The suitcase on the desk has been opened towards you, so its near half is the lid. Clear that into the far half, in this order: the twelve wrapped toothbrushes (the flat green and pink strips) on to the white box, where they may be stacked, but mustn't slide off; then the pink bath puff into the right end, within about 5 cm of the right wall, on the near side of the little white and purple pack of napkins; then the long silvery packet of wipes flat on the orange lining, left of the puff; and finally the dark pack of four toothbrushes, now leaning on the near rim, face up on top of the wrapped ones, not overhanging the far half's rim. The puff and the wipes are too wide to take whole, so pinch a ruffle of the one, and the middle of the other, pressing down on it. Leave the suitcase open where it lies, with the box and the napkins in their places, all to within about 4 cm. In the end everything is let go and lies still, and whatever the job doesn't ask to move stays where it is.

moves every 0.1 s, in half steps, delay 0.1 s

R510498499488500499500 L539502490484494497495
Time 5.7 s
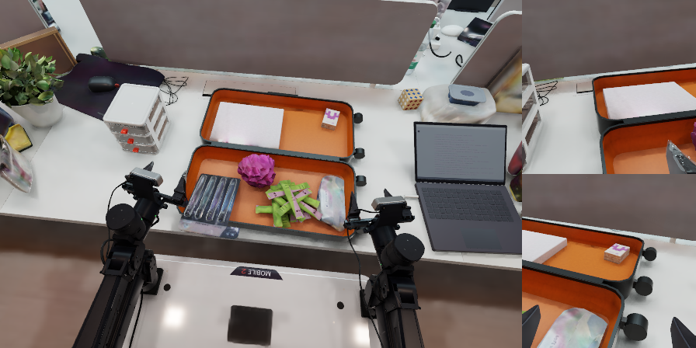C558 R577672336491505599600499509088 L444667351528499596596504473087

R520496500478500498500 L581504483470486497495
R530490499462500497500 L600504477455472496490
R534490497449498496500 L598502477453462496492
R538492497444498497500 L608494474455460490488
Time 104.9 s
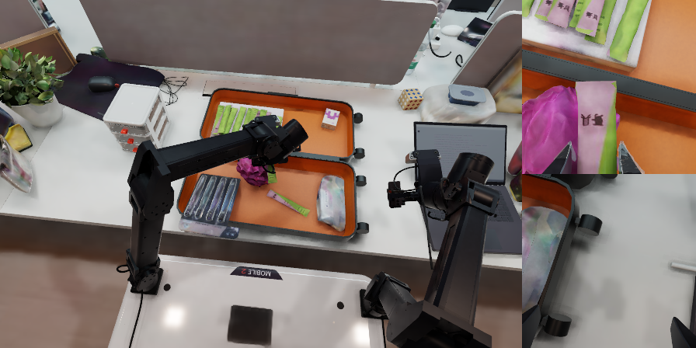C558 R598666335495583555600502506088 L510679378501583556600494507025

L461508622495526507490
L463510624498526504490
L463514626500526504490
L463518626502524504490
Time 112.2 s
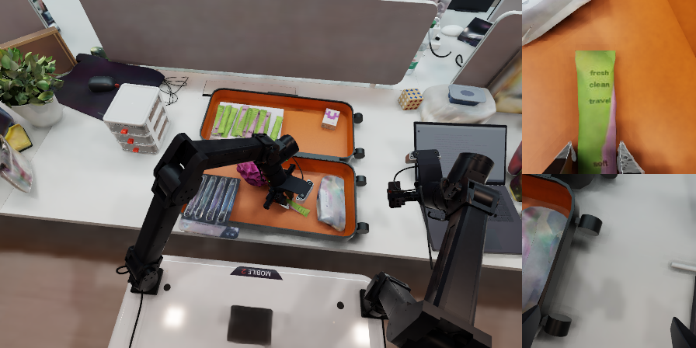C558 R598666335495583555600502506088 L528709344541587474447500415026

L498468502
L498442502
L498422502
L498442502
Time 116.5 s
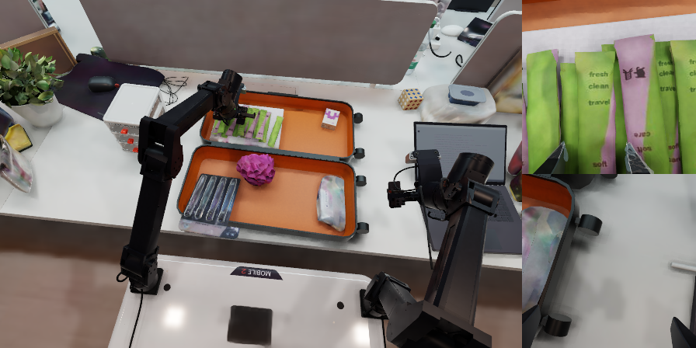C558 R598666335495583555600502506088 L482700424511588546597501476034

L498502504
L498506502
L498506502
L498506502
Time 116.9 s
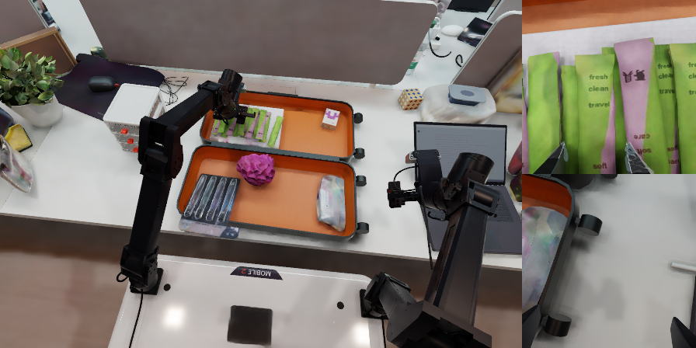C558 R598666335495583555600502506088 L482700425511588546597501476034

hold
hold
hold
hold
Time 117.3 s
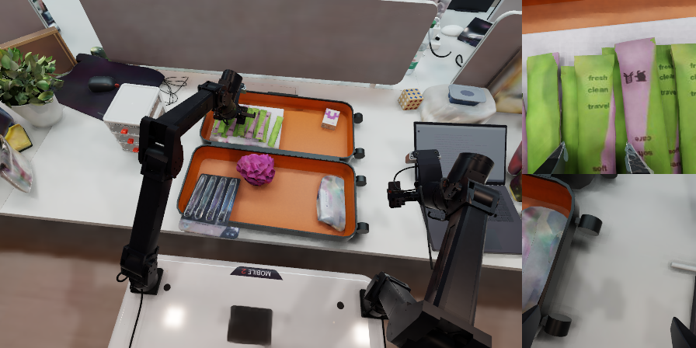C558 R598666335495583555600502506088 L482700425511588547597501476034

L497466492
L497432484
L480414452504500500500
L465408427508498499500
R459500508499490492500 L452426408510496499505
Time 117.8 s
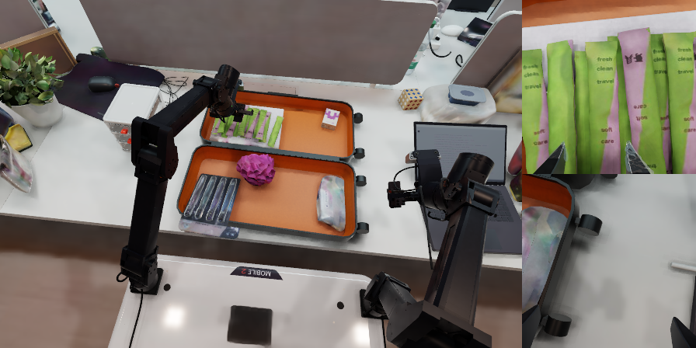C558 R597666335495583555600501508088 L477687414510588547597501477035

R419502517497480484500 L447442400512496497505
R390502524496474478500 L442452395512494497506
R382502529496474472500 L441452397512494497500
R378502531497474470500 L439456399512494497506
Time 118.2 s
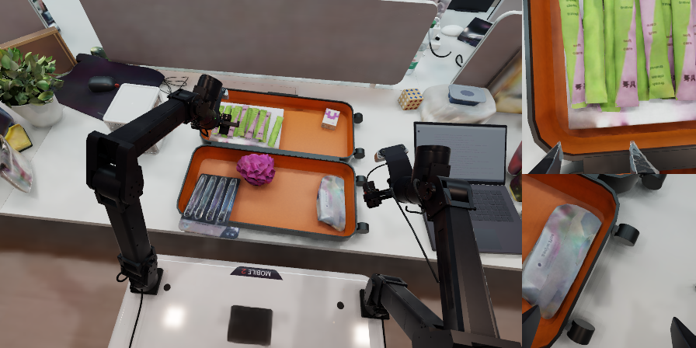C558 R574667339494586551594488531088 L466679393510585551598501480042

R379498535499474470500 L438460395510494497500
R377496537499474470500 L438464395510494499505
R375496537499472470500 L436466393510494499500
R376498533499472470500 L434470389508496499505
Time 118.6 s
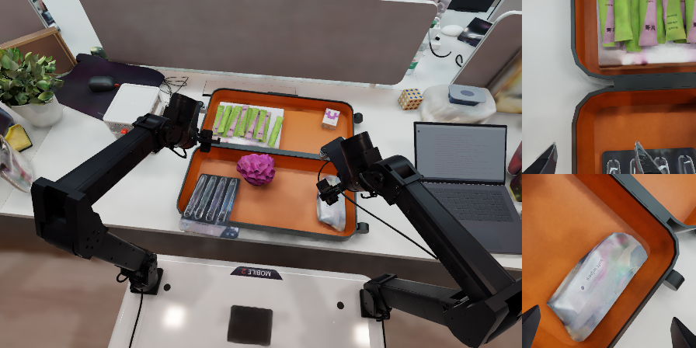C558 R548667346499588548581472552088 L454672372509581558599501484047

R376500531499470468500 L436472387506496499500
R376500531499470468500 L438474385506496499506
R376500531497468468500 L438478385504496502500
R378500531497468466500 L447484400502498502500
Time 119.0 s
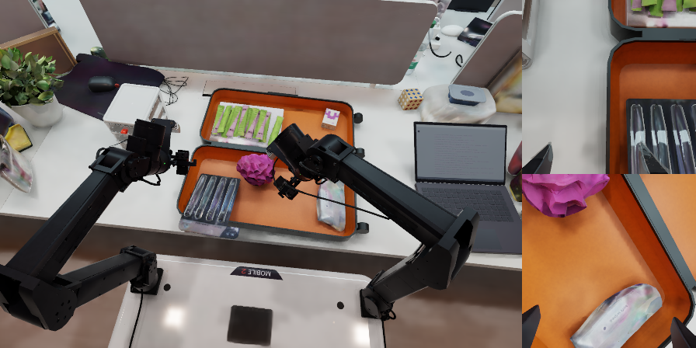C558 R521668352504588547562461568088 L441666351506577563599501489053

R378500529497466466500 L456490416500500500500
R396500525497468468500 L478498452
R412500522497472470500 L496502478
R459498512500484480500 L504504496
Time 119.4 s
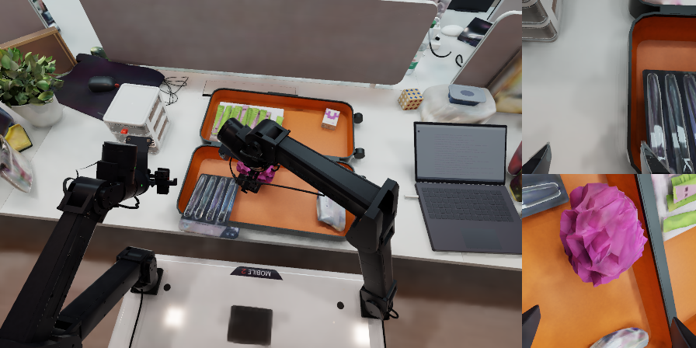C558 R500669357509588546541455579088 L436665343506577563600501490053

R496500500501494488500 L504502498
R512492501501500494500 L504502498
R510490503
R508492503
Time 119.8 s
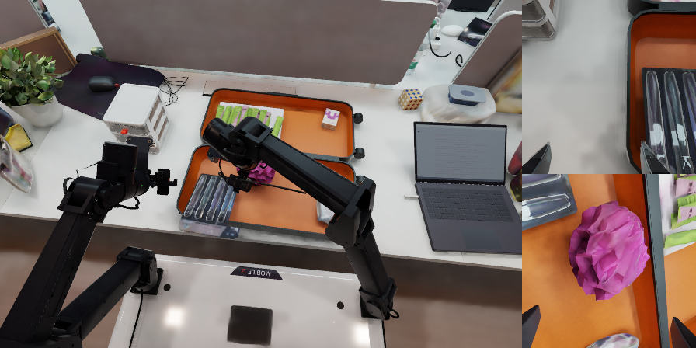C558 R499668357510589545538455580088 L437665343506577563599501490053

R508496503
R506496503
R504498502
hold
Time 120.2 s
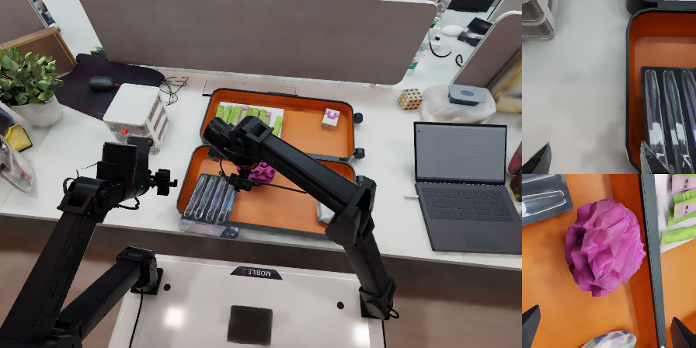C558 R500668357511588546538453580088 L437666343506577563599501489053

hold
hold
R503536516502500500500
R509572531504500502500
R506586546506498503500
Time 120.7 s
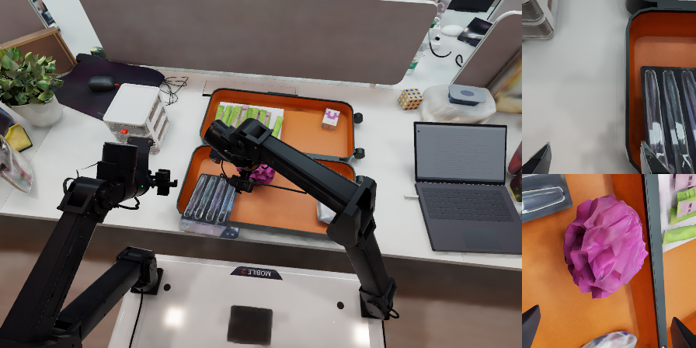C558 R502678360514588546537453580088 L437666343506577563599501489053

R501576552509498507500
R494556547509498507500
R495546539507498505500
R495540531
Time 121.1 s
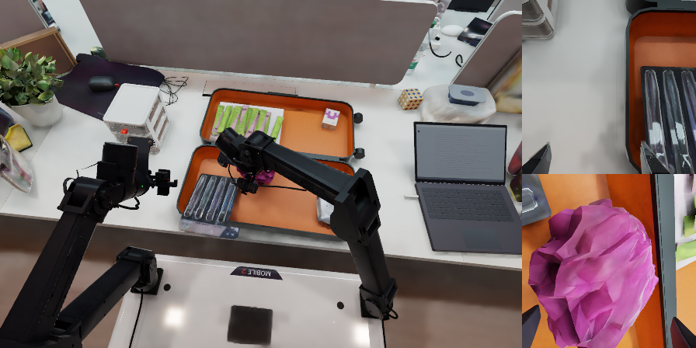C558 R503688367511586549538451578088 L437666343506577563599501489053

R498538524
R497524516500500502460
R499514510500502502460
R505504514504504500460
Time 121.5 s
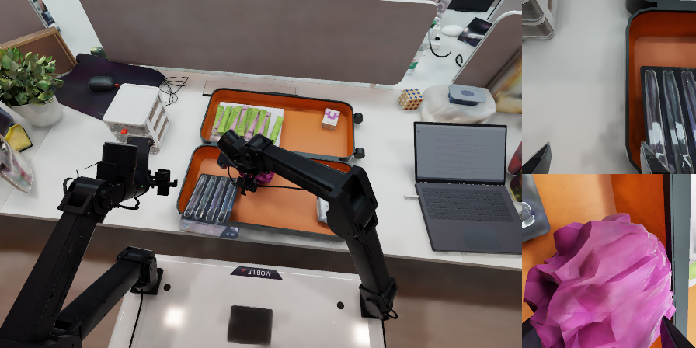C558 R502692368509588548536453580064 L437666343506577563599501489053

R510502517506504499460
R509502515504504500460
R507502515504504500460
R507500515504504500460
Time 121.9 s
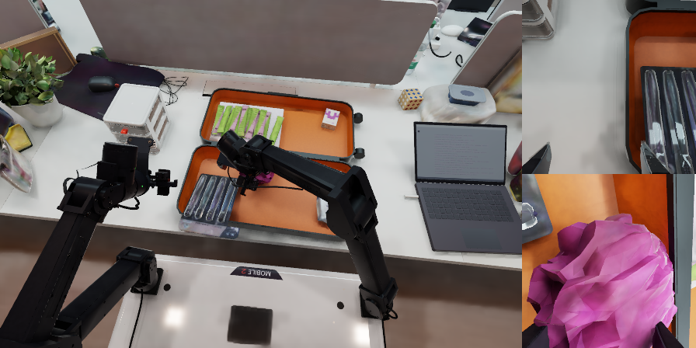C558 R502693368509587548536453580063 L437666343506577563599501489053

R507488513
R507474515
R507452513
R507436513506502499460
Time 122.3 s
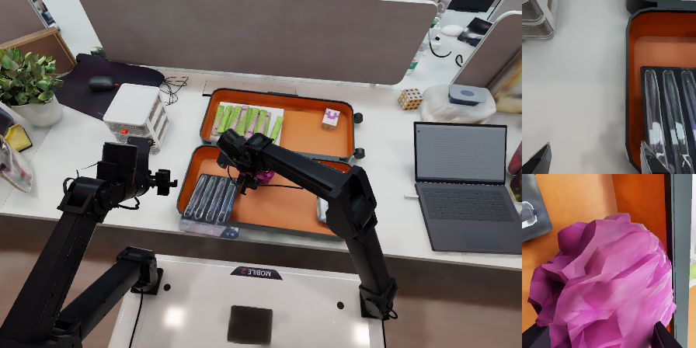C558 R502689367509589545536455581061 L437666343506577563599501489053

R505420514510502499460
R505416516510504499460
R503440516510504499490
R501482494
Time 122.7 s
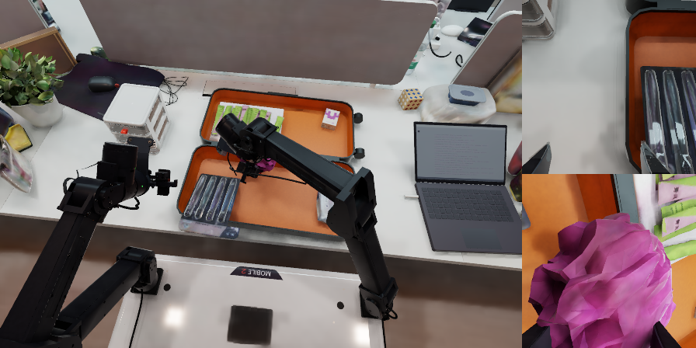C558 R504676372510585552539449577061 L437666343506577563599501489053

R494508482494496499490
R491502485
R491500487
R489498489
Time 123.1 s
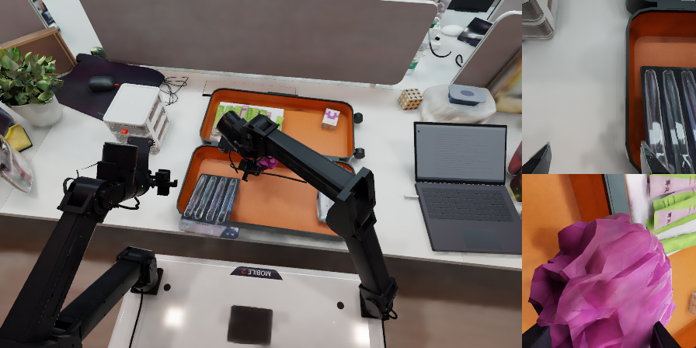C558 R504678371512586550537450578060 L437666343506577563599501489053

R491498491
R495496492
R498496496
R500498498
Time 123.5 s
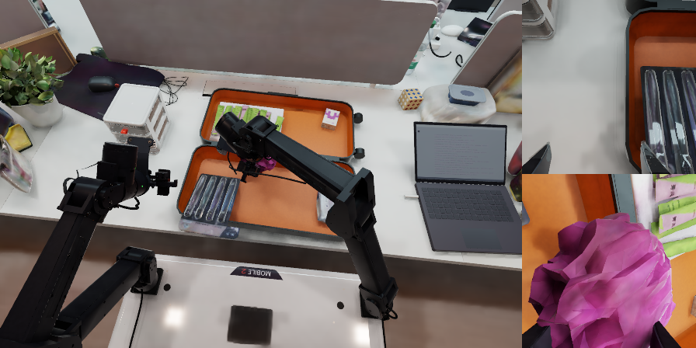C558 R503677370510586550537450578060 L437666343506577563599501489053

hold
hold
R529486513502512502490
R557472529504524502490
R593466552508538501490
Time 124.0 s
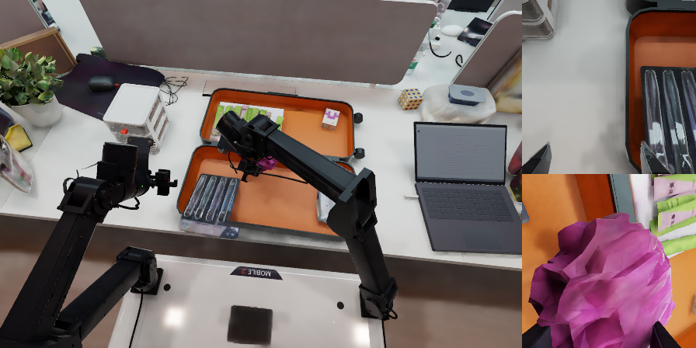C558 R509675373513586549544451575060 L437666343506577563599501489053

R614468564512546501490
R624476567514550501490
R626480567514550501490
R622484565514548503490
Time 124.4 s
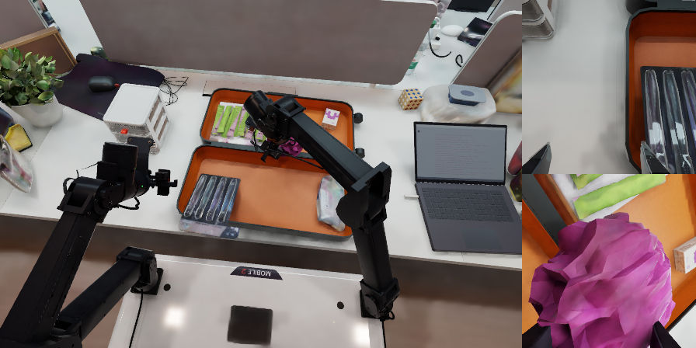C558 R529671384526584549562447558060 L437666343506577563599501489053

R622490565514548501490
R620506568512548501490
R622518565510548499490
R601540553510544499490
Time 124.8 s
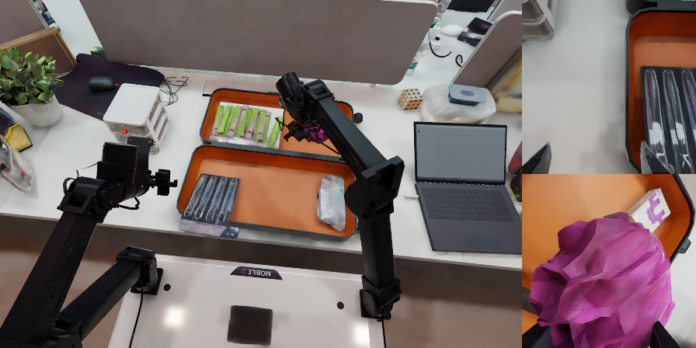C558 R554672397539581544578445530060 L437666343506577563599501489053

R580556541510540499490
R536568525508524499490
R513572513506512499490
R501560508504504500490
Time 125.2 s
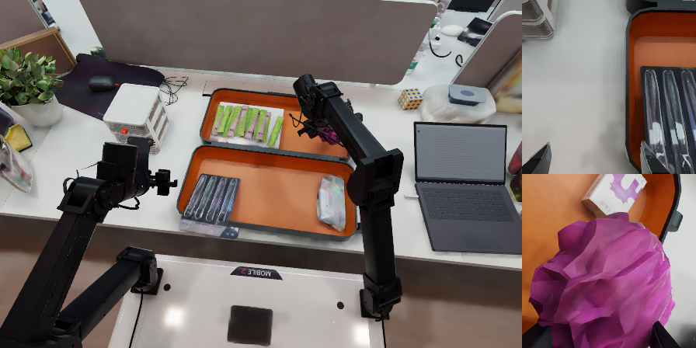C558 R561685400545580539581445519060 L437666343506577563599501489053

R501546508506502499490
R501534508506502499490
R503528508506502499490
R503512508506502499529
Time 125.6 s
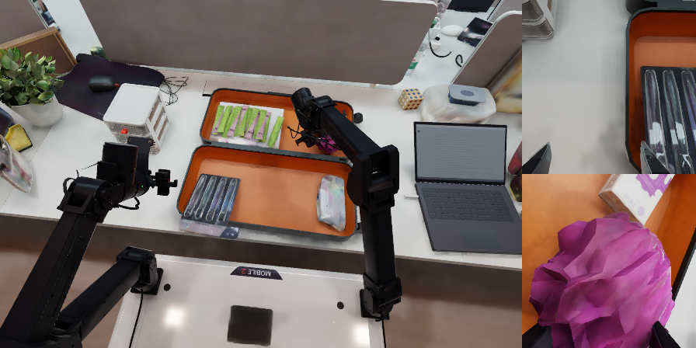C558 R560692400545580540581445519060 L437666343506577563599501489053

R503502506504502500529
R502500504502502500524
R502502502502502500506
R502502502
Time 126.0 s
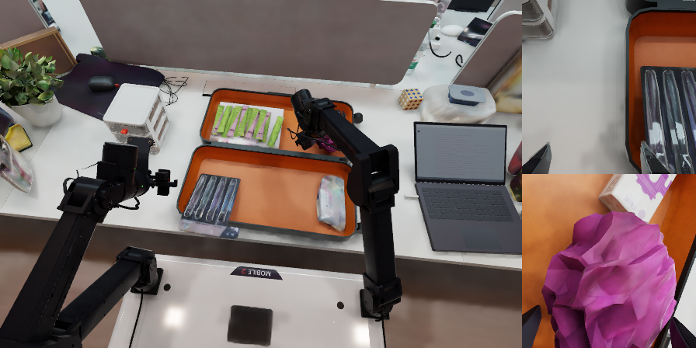C558 R560692401545579541581444518087 L437666343506577563599501489053

R502502502
hold
hold
hold
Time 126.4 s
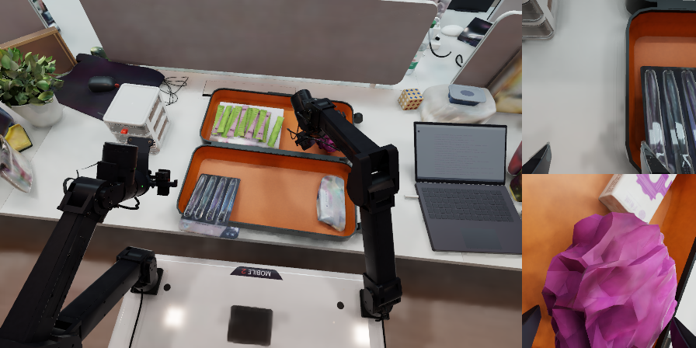C558 R560692401545579541581444517088 L437666343506577563599501489053

hold
hold
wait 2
R489480489
R478462478
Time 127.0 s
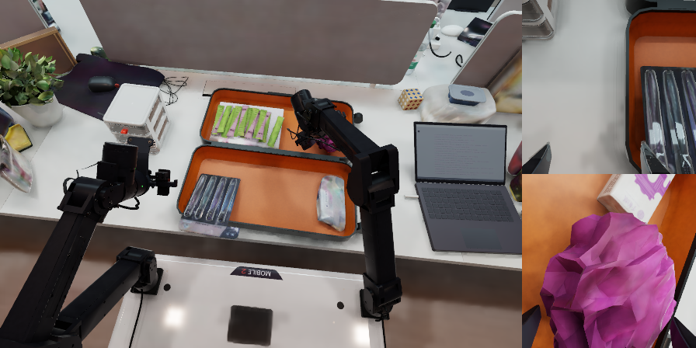C558 R560691400546579541581444517088 L437666343506577563599501489053

R467442463500500502500
R464434457501502506500
R479448424502510518493
R494464390505514530493
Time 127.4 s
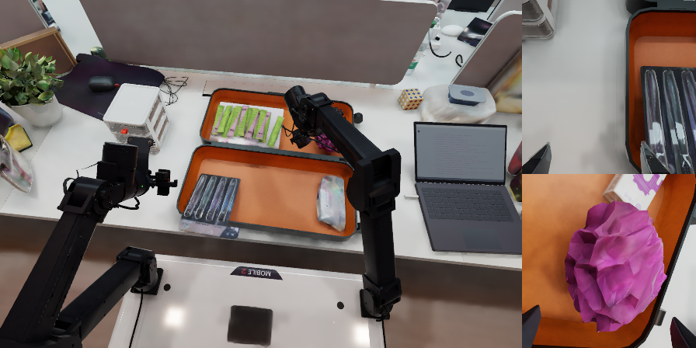C558 R555681392544580541583447514085 L437666343506577563599501489053

R501474371506518540490
R497478376510518543494
R495486376510518543490
R497490376508518543493
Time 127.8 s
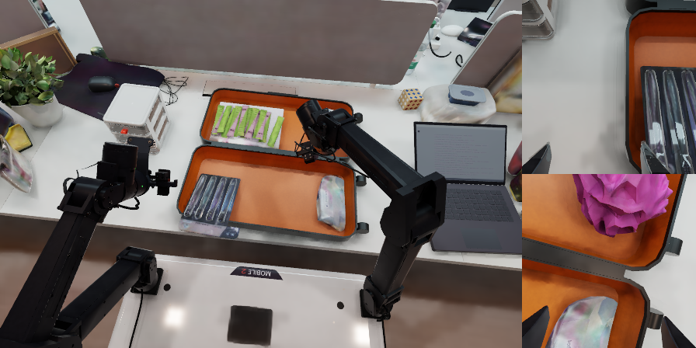C558 R557676367529586541594467502073 L437666343506577563599501489053

R499490376508518543490
R501490373508520543493
R500494388506516540492
R499496402503514534495
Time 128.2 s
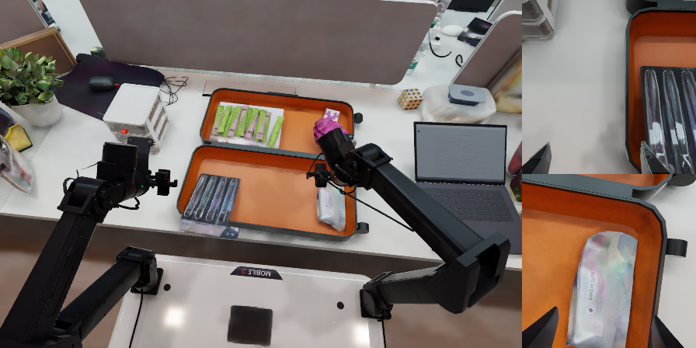C558 R559673344512588545599492489061 L437666343506577563599501489053

R497502444500508520500
R494504476497502510500
R493508495
R494504497
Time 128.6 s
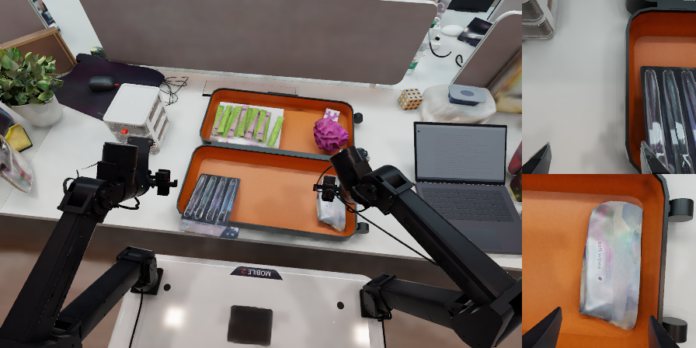C558 R559673337507589546599500485059 L437666343506577563599501489053

R494504499
R494504499
R496502500
hold
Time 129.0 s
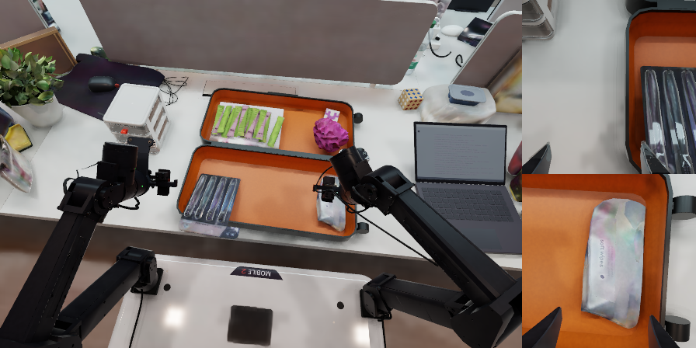C558 R559673336506589545599501485059 L437666343506577563599501489053

hold
hold
hold
R501538506504502500500
R501576512508506497500
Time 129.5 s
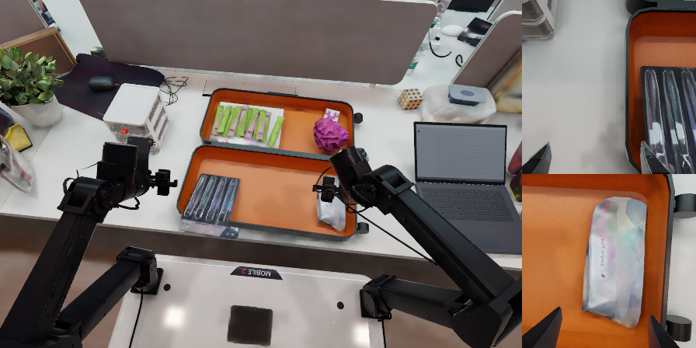C558 R559678337506589545599501485059 L437666343506577563599501489053

R504606522512510497500
R505610536518512496500
R506590546516510499500
R508566549512506501500
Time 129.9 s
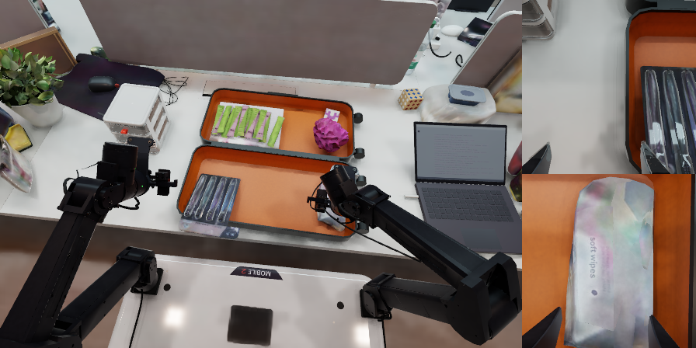C558 R559697340510587548598500481059 L437666343506577563599501489053

R506544542510502501500
R502536526
R500530518
R501528514
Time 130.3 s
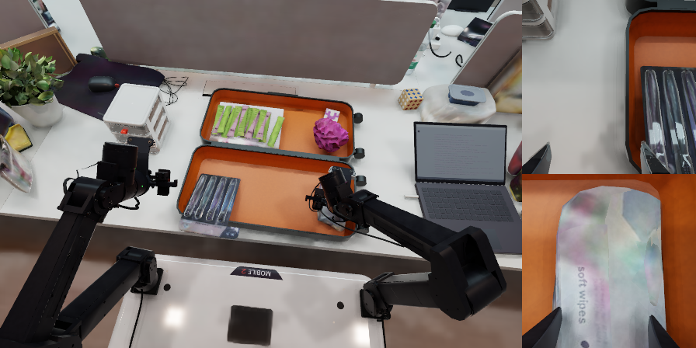C558 R560705347509585552598502479059 L437666343506577563599501489053

R505520506500500498460
R506514495496500498460
R511514487493502495460
R515516483492502495466
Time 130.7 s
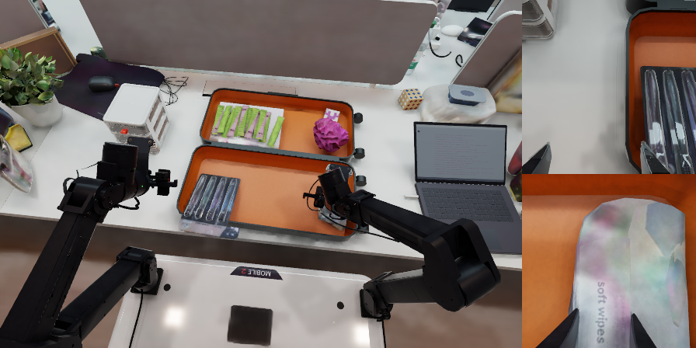C558 R558705349507583555598504481035 L437666343506577563599501489053

R515516483492502495466
R515516483492502495466
R513498483493502495490
R513480485493502495490
R513460487493504495490
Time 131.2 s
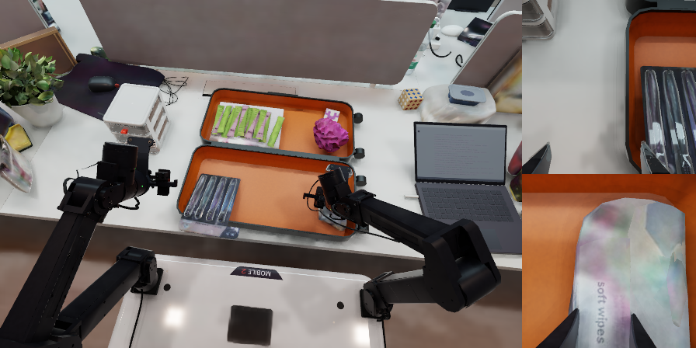C558 R559703347508586551598502481035 L437666343506577563599501489053

R512442497500504496490
R506424503
R499412510506502501490
R497438510506502501490
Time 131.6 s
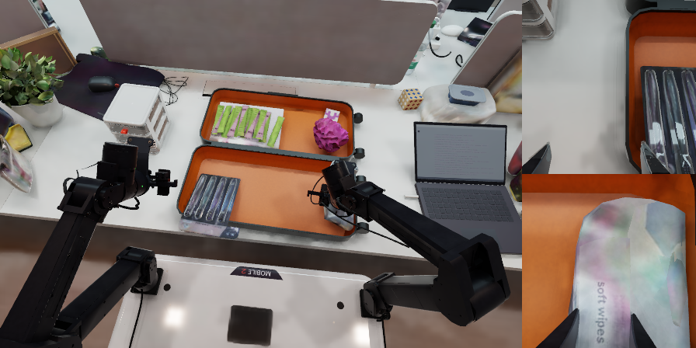C558 R561693346510586550598500480035 L437666343506577563599501489053

R497470506
R496488504
R495486510506500501490
R495484512508500501490
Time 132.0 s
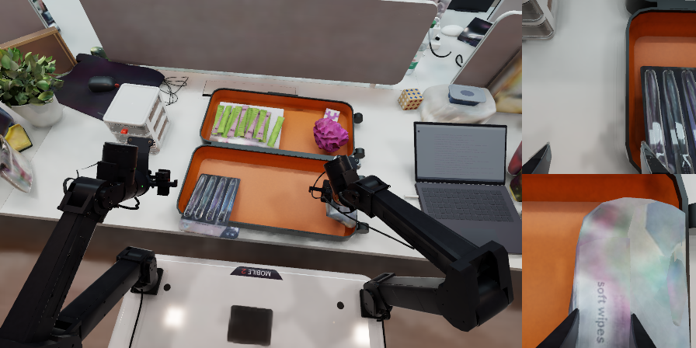C558 R561691345511587549598500479035 L437666343506577563599501489053

R495484512508500501490
R495486510506500501490
R497490508
R498496504
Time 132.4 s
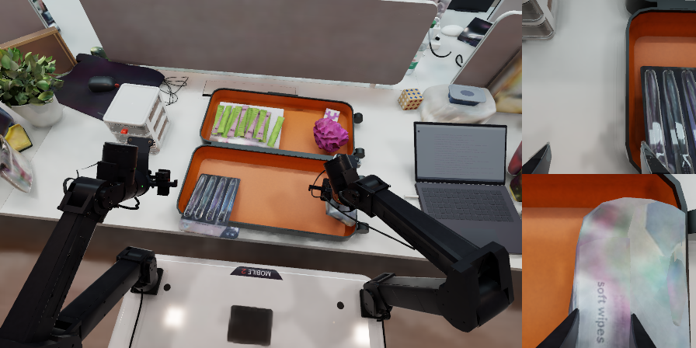C558 R561690347510586551598501479035 L437666343506577563599501489053

hold
hold
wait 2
R490478525
R482454548
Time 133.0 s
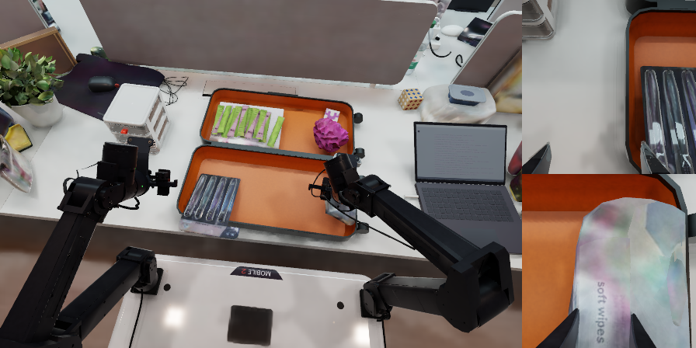C558 R559687350510585552598501479035 L437666343506577563599501489053

R469448583
R465458600
R460472610
R458478610498496498490
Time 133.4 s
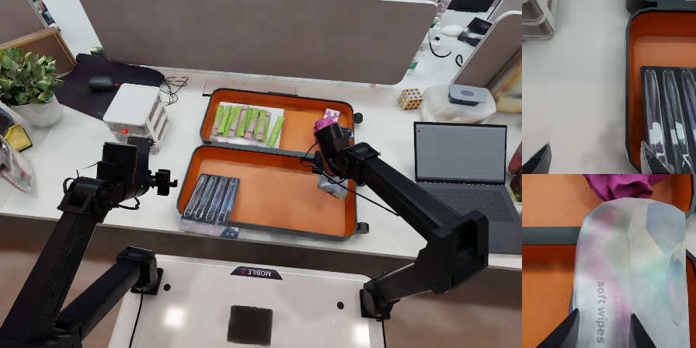C558 R552678371510584553598502478035 L437666343506577563599501489053

R456486612500496500490
R456490614502496502490
R454500617502496502490
R454506617502496504490
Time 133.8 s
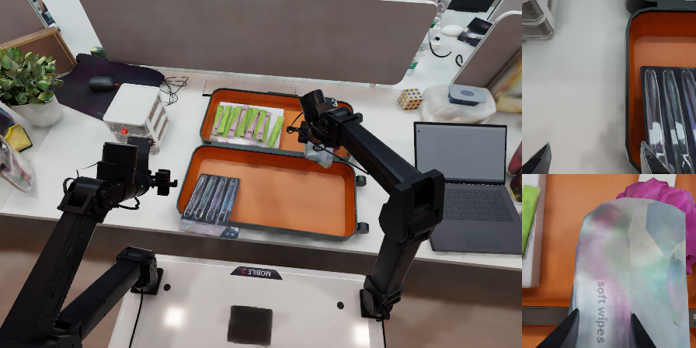C558 R544675392510582556598503479035 L437666343506577563599501489053

R454524615504496504490
R456536612506496503490
R460564596510496505490
R469584577515496507490
